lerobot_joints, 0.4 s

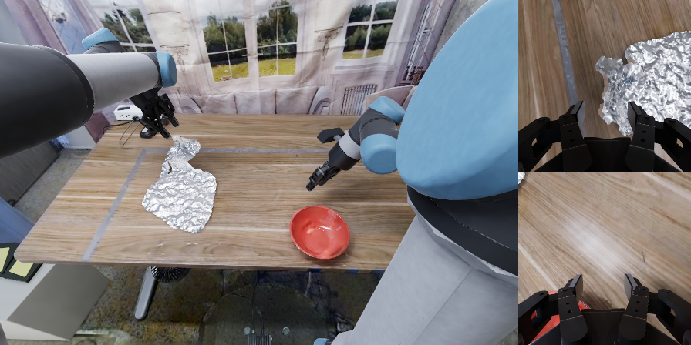R joints -195 -75 117 -126 -66 -54, 519 -144 89, 0 42 -91, 61 -72 -33, 50. L joints -177 -59 79 -108 -112 107, 679 325 176, -2 -38 -93, -97 22 -7, 50. Camera 31 22 658, 68 1 -73, 1 -100 0
{"right_j1.pos": -194.9, "right_j2.pos": -74.7, "right_j3.pos": 117.2, "right_j4.pos": -125.8, "right_j5.pos": -66.0, "right_j6.pos": -53.9, "right_grip.pos": 58, "left_j1.pos": -177.0, "left_j2.pos": -58.8, "left_j3.pos": 78.6, "left_j4.pos": -107.8, "left_j5.pos": -112.1, "left_j6.pos": 107.0, "left_grip.pos": 59}

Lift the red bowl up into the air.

{"right_j1.pos": -208.0, "right_j2.pos": -82.3, "right_j3.pos": 123.2, "right_j4.pos": -109.4, "right_j5.pos": -71.4, "right_j6.pos": -52.3, "right_grip.pos": 58, "left_j1.pos": -177.0, "left_j2.pos": -58.8, "left_j3.pos": 78.6, "left_j4.pos": -107.8, "left_j5.pos": -112.1, "left_j6.pos": 107.0, "left_grip.pos": 59}
